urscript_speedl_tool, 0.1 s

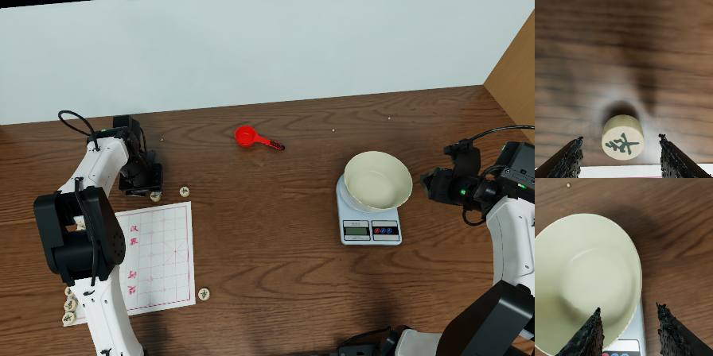R 350 635 353, -19 74 65, 96 27 -3, 32. L -334 779 409, -1 100 5, 99 0 12, 39. Camera 813, -2 87 50, 100 2 0

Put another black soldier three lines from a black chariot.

speedl(in_tool([0.000, 0.000, 0.000, 0.00, 0.00, 0.00]), a=5) # right
rq_move(166) # right
speedl(in_tool([0.002, -0.001, 0.022, 0.00, 0.00, 0.00]), a=5) # left
rq_move(146) # left
